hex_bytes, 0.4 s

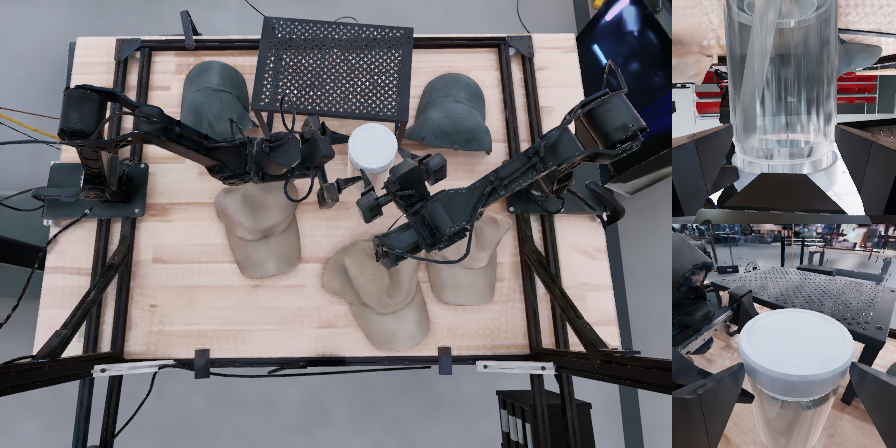R 89 783 306, -46 35 82, 86 -5 50, 79. L 35 817 329, 93 29 22, -23 -1 97, 80. Camera 927, 0 97 23, 100 0 0

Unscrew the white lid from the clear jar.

80786480FA0E83F7372A2800800800800800800295
